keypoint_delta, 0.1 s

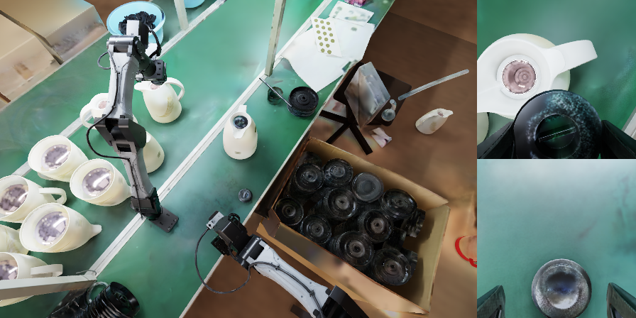R -57 896 131, -41 84 35, 64 0 77, 69. L -311 693 670, 2 91 41, 100 -1 -5, 58. Camera 959, 0 90 43, 100 0 0

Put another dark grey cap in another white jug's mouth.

R500498501502499504496500497 L495501502461500502540500499
